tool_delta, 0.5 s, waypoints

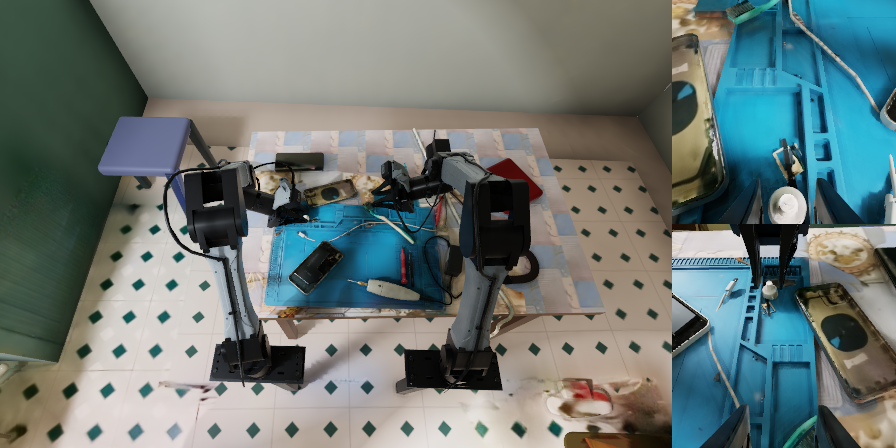R 103 771 492, -89 46 3, 3 1 100, 32. L -95 836 478, 86 50 -3, -3 -1 -100, 27. Camera 865, 0 88 47, 100 1 0

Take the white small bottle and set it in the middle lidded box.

R500500500500500500501 L501500499499500500473
